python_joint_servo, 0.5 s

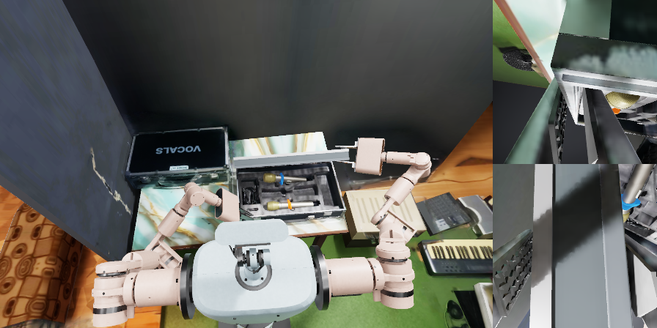R joints -57 64 132 -68 67 115 64, 574 -414 257, 43 81 -39, -82 18 -54, 55. L joints -111 -96 133 -97 -45 85 -148, 375 -5 77, -11 -71 -70, 98 2 -17, 11. Camera -193 8 1347, 56 -1 -83, -5 -100 -3
right.servo_j([-0.998, 1.124, 2.296, -1.184, 1.172, 2.015, 1.123])
right.gripper.move(0.055)
left.servo_j([-1.930, -1.681, 2.313, -1.693, -0.786, 1.481, -2.589])
left.gripper.move(0.011)

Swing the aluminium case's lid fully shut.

right.servo_j([-1.223, 1.105, 2.376, -1.352, 1.364, 2.089, 0.724])
right.gripper.move(0.054)
left.servo_j([-1.932, -1.678, 2.310, -1.697, -0.788, 1.483, -2.590])
left.gripper.move(0.034)
